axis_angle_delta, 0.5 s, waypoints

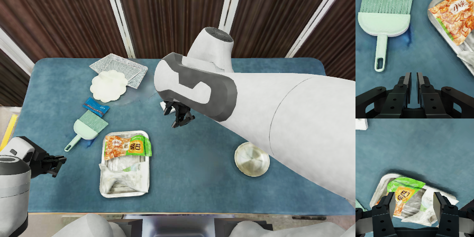R 396 17 195, -22 35 -91, -86 -52 0, 46. L 271 408 123, 36 -23 -91, -53 -85 1, 8. Camera 108 -7 852, 40 1 -92, -1 -100 -1

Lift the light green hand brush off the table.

right position: 1.6 -3.1 -0.1; rotation: 0.89 -0.27 -0.37 0.3; gripper: 4.6
left position: 5.7 4.5 -6.3; rotation: 0.14 0.08 -0.99 2.6; gripper: 4.6
